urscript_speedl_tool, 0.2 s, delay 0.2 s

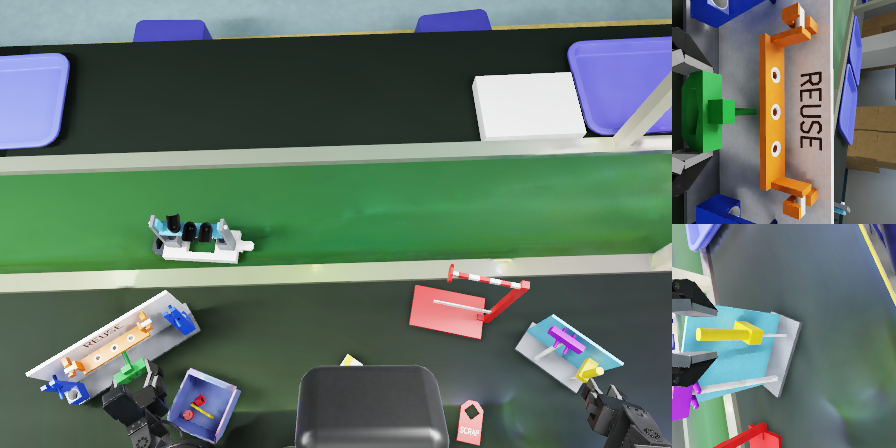R 496 1072 91, 18 81 55, -95 0 31, 34. L -456 1166 135, -48 47 74, 84 0 55, 68. Camera 1252, -2 92 38, 100 2 0

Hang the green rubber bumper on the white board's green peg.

speedl(in_tool([0.000, 0.000, 0.000, 0.00, 0.00, 0.00]), a=5) # right
rq_move(173) # right
speedl(in_tool([0.015, 0.005, 0.065, 0.01, 0.00, -0.01]), a=5) # left
rq_move(192) # left
